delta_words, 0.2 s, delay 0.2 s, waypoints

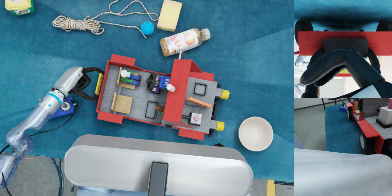R 212 1060 -28, -91 35 22, 29 14 95, 43, tips -34 96 116, -52 128 136, -53 87 95, -55 85 65, -70 83 53. L -169 1039 219, 95 26 -19, 20 0 98, 81, tips 28 86 132, 44 150 140, 38 76 82, 48 74 63, 62 70 51. Camera 1112, 0 99 17, 100 0 0

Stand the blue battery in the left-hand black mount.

R right 1 down 5 near 2 cw 2 tipleft 1 open 7t500500500i500500500 L left 1 tipaway 0 close 46t500499500i500498500
